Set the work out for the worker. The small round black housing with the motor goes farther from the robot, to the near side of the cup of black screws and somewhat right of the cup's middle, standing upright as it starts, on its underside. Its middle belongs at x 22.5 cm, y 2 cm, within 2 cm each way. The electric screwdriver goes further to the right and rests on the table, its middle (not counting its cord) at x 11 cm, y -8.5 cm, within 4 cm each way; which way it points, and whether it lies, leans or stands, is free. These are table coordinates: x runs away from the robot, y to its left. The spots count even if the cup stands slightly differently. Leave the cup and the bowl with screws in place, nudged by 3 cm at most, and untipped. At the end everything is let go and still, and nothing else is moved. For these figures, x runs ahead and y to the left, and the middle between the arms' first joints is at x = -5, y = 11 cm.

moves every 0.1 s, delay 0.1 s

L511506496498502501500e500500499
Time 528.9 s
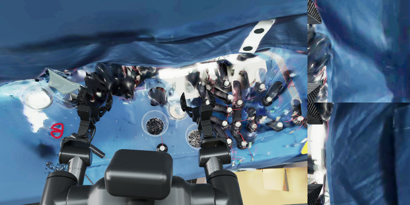C574 R546809360485528595599498516106e565768217 L434807358513524596599501486105e420769214

L542520484493508502500e501499495
L580537463486516504500e502497490
L606547439481522506500e503496485
L616547417480526508500e504494482
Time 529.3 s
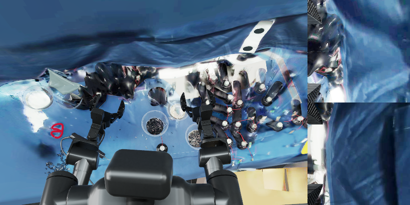C574 R546809360485528595599498516106e565768217 L460820345528542586594504467105e421768211

L612540401480526508500e503493480
L597530395481524508500e503492480
L576517401485521507500e502492482
L554507419489516505500e501493485
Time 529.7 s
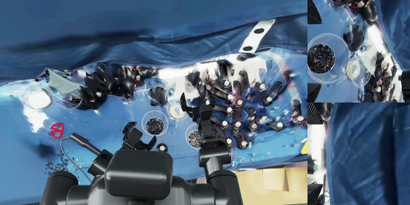C574 R546809360485528595599498516106e565768217 L498834306546566560578502438105e422766204

L531502448493510503500e500495490
L513499478497504501500e500498496
L503499495
hold
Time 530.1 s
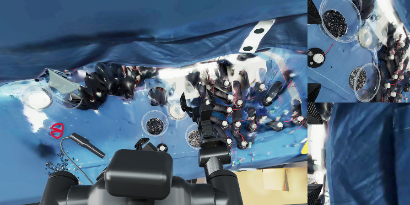C574 R546809360485528595599498516106e565768217 L506835293548571551573500431105e422764201

hold
hold
L505506500500496500460
L510512500500492500460
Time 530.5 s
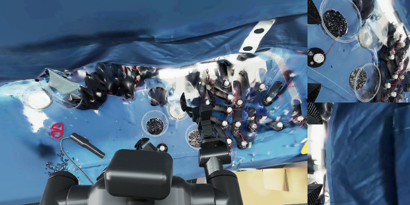C574 R546809360485528595599498516106e565768217 L506835294547571553574501433102e424764201

L514521497500490499460
L513524497500491500460e513504504
L510524496499493500476e506506510
L508516500500496500485
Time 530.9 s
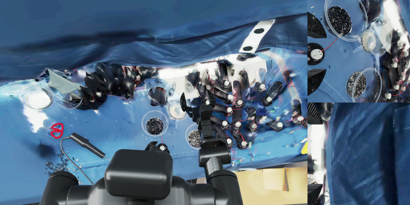C574 R546809360485528595599498516106e565768217 L510842293541570558582501442056e430765200

L504513500500498500494
L503511500
L500511500e491505514
L500509500e488506516
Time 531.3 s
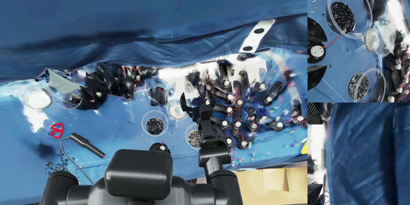C574 R546809360485528595599498516106e565768217 L512847293539570559583500445047e431766203

L499508501
L502507500
L500509500
L501506500e494503511
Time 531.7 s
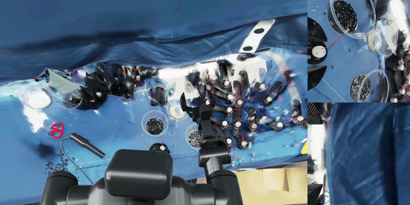C574 R546809360485528595599498516106e565768217 L512850294539570560583501445047e428768207

L501503500499499500460e493503510
L500500501500500500460
L501500499500500500463
L500501499500501500477
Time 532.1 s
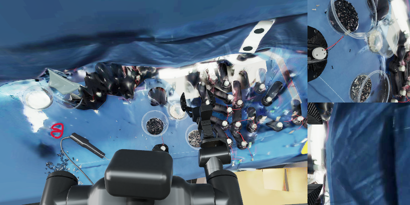C574 R546809360485528595599498516106e565768217 L512851294539570560584500445023e427768209

L500501499500500500477
L499501500500500500477
hold
hold
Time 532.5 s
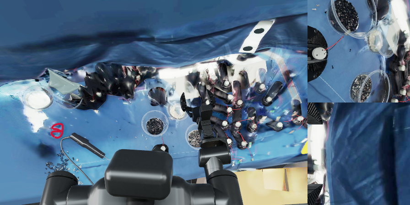C574 R546809360485528595599498516106e565768217 L512851294539570560584500445024e427768209

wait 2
L500495501500499501490
L501489502500498501490
L504484509500492500490
L506483515500487499490e515502502
L508489518500484499490e521504506
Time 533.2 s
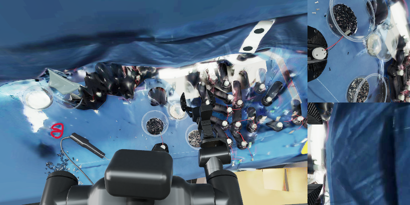C574 R546809360485528595599498516106e565768217 L512847296532571562589501454024e431768209

L507495520501484500490
L507498513500489499490
L503504508500493499490e506504512
L501507506500494500490e499505516
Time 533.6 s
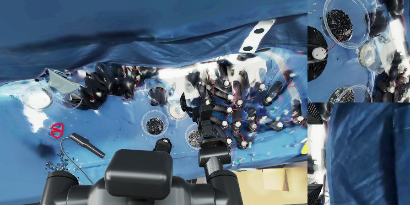C574 R546809360485528595599498516106e565768217 L514847301521571567596500470024e438769211

L502506507501496501490
L504504507501496500490
L503501504
L501502504e493504515
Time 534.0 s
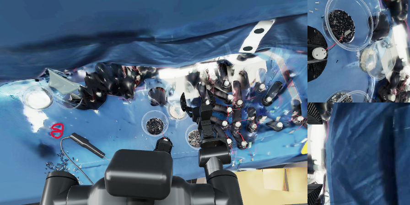C574 R546809360485528595599498516106e565768217 L514849303517571568597501475024e439771215

L500504504e490505519
L500505505501500501490
L502502503
L502501501e497502508
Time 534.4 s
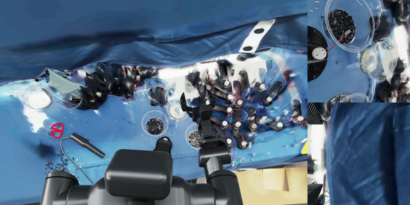C574 R546809360485528595599498516106e565768217 L514851304516571568597501476024e437772219

Le496502507
hold
hold
hold
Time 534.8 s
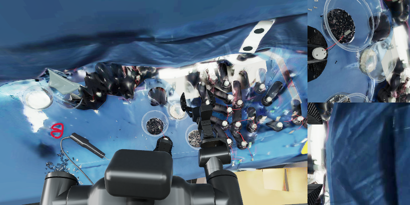C574 R546809360485528595599498516106e565768217 L515851304516571569597501476024e436772221

L500500499500500500515
L500500499500500500515
L500500499500500500514
L500499501500499500506
hold
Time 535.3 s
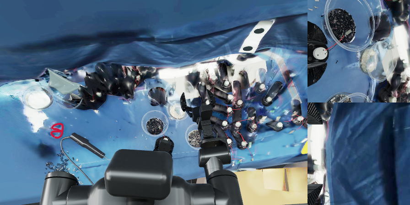C574 R546809360485528595599498516106e565768217 L514851304516571568597501476037e436772221

hold
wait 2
L500489500
L500479500
L491465500500505500540
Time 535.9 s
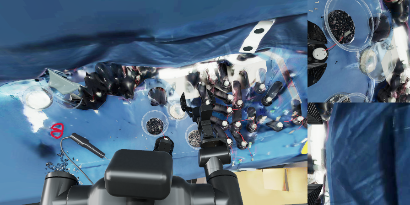C574 R546809360485528595599498516106e565768217 L514849304515571568597501477037e434772221

L481458500499509500540e457499507
L468456502498513500534e443495514
L463457504498516500516
L466466505499513501506
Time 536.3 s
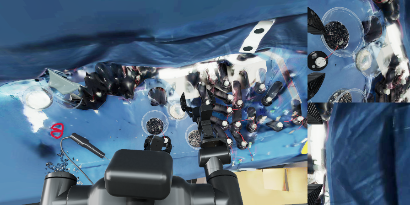C574 R546809360485528595599498516106e565768217 L506835302525575562593500463076e420771222

L475474505500509501500
L489486503500505500500
L495494504
hold
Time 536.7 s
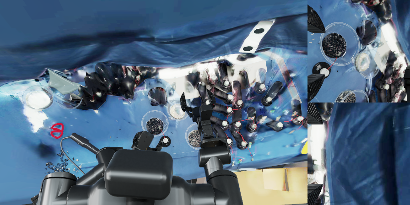C574 R546809360485528595599498516106e565768217 L498827303531575558588500453080e408768226

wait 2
L500500502e499500501
L500502505501501499500e497499503
L499505510502502498500e495498505
L498507515504503498500e492497508
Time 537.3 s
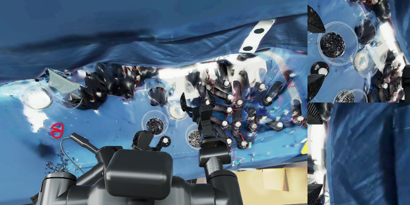C574 R546809360485528595599498516106e565768217 L498827305533574558587499451080e407767227

L497508520505504498500e490497511
L496509524506505497500e488496514
L494509527507507497500e486494515
L492508529508509497500e484492517
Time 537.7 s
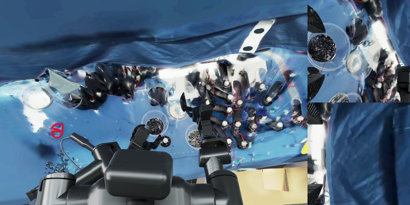C574 R546809360485528595599498516106e565768217 L497829313541568561584499446080e402766231

L490506530509512497500e483491518
L487505529510514498500e481489519
L483505526511516500500e481487519
L481504521511519501500e481486519
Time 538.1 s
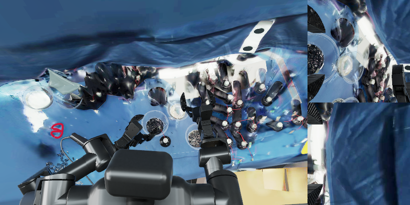C574 R546809360485528595599498516106e565768217 L494831325557556560570505429080e394761239

L477505515510522503500e480484518
L472506508509524505500e480483518
L465508501508526507500e481481517
L459510494506527509500e481480516
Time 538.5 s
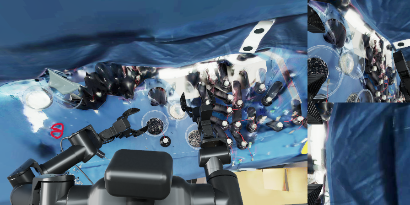C574 R546809360485528595599498516106e565768217 L486832328572552546545516412080e388755245

L451513488504526511500e482480514
L445515482503527513500e483480512
L437516477501526515500e484479511
L431515475499525516500e485479510
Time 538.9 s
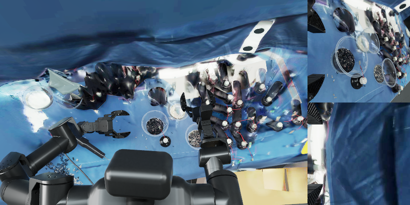C574 R546809360485528595599498516106e565768217 L463837319575564515498524403080e380747251

L427513474497523516500e487481508
L426510474496521516500e489482506
L427507474495519515500e490483505
L432504476495516514500e491485504
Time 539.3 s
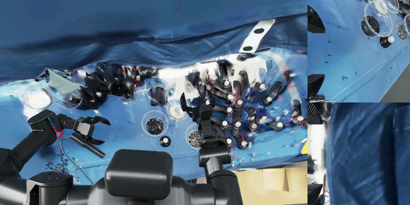C574 R546809360485528595599498516106e565768217 L438841308562578491466516407080e375740253

L439502480495513513500e492487502
L450499483496510510500e494490501
L463498488497507507500e496492501
L477499493498504505500e497495501
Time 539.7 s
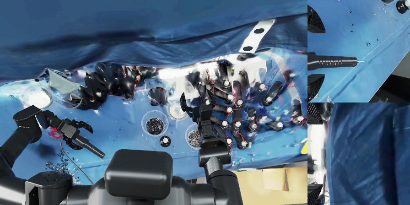C574 R546809360485528595599498516106e565768217 L414841299544586475448502415080e372735254

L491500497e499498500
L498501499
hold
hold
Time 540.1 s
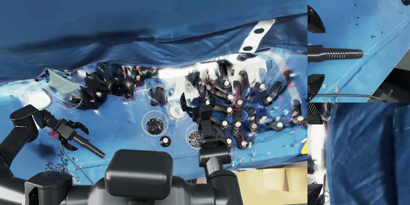C574 R546809360485528595599498516106e565768217 L411841299542587474447500415080e372734254

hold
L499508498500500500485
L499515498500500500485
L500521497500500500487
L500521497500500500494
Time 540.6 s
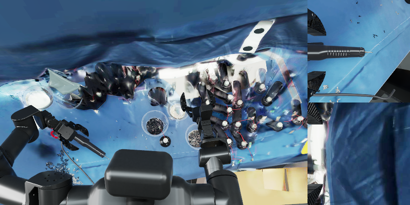C574 R546809360485528595599498516106e565768217 L411845298542587474447501415068e374736255

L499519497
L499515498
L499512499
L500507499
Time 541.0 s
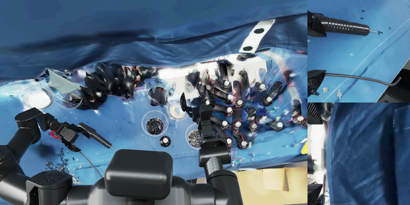C574 R546809360485528595599498516106e565768217 L411853297542587474447501415065e378741258

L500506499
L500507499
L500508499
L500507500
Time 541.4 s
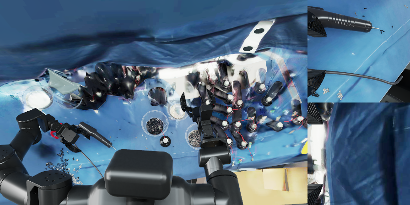C574 R546809360485528595599498516106e565768217 L411855297542587474447501415065e379743259

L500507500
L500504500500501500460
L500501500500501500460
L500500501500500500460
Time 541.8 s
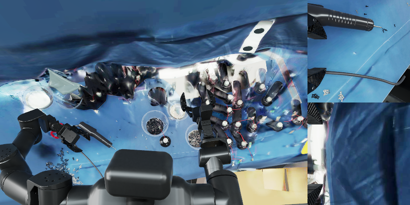C574 R546809360485528595599498516106e565768217 L411857297542587474446501416037e381744260

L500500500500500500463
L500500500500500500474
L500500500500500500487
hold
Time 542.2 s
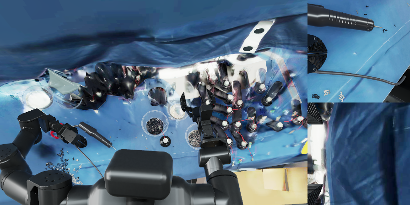C574 R546809360485528595599498516106e565768217 L411857297542587474446500416000e381744260

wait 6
L501495500500500500525
L501489501500500500525
L501478503500500500521
L503470506500500500508
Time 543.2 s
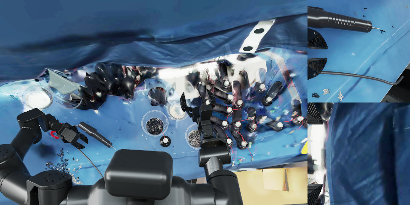C574 R546809360485528595599498516106e565768217 L411853298542587474447500415023e379742259

L509472515500501499540
L515477522500502499540
L515486525501502500540
L512492521501501500524
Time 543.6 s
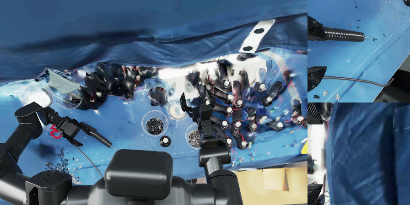C574 R546809360485528595599498516106e565768217 L415843305542587473445500416062e377739259

L509496515500501500513
L506498512500500500506
L505498510
L503499508
